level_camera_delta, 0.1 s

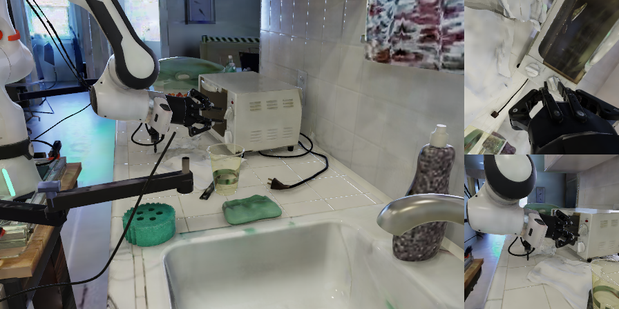R -42 294 1070, 85 24 47, -5 -85 53, 32. Camera 429, 0 36 93, 100 0 0

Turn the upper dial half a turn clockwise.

R496498498455488474499
